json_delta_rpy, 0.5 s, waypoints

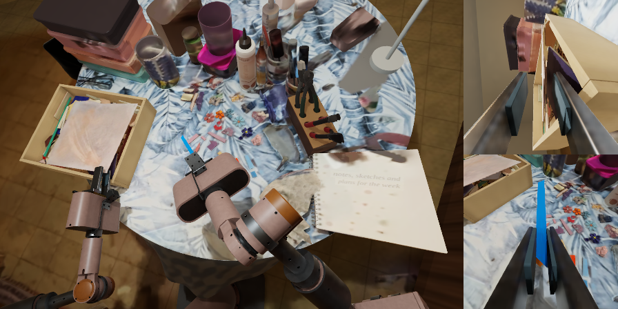R 487 -35 195, 59 45 -67, 62 -79 1, 8. L 460 256 113, 97 20 -11, -8 -16 -98, 24. Camera 330 -190 734, 31 13 -94, 9 -99 -11

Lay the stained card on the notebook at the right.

{"right": {"position": {"x": -2.9, "y": 2.7, "z": -1.6}, "rotation": {"roll": 0.1, "pitch": 0.1, "yaw": 0.0}, "grip": 0.00}, "left": {"position": {"x": 16.5, "y": 3.7, "z": -1.3}, "rotation": {"roll": -0.1, "pitch": -0.2, "yaw": 0.4}, "grip": 0.00}}
